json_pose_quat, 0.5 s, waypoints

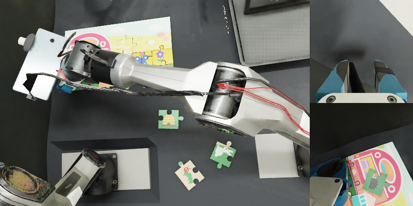R 257 337 31, 24 56 -79, 92 -40 -1, 0. L 210 466 75, 21 15 -97, 81 53 26, 48. Camera 1 0 703, 23 14 -96, -9 -98 -16
{"right": {"position": [0.257, 0.337, 0.031], "rotation": [0.179, -0.792, -0.518, -0.269], "gripper": 0.000}, "left": {"position": [0.210, 0.466, 0.075], "rotation": [0.059, 0.469, 0.874, 0.117], "gripper": 0.048}}

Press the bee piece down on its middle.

{"right": {"position": [0.251, 0.330, 0.003], "rotation": [0.167, -0.796, -0.526, -0.249]}, "left": {"rotation": [0.059, 0.469, 0.873, 0.117], "gripper": 0.047}}
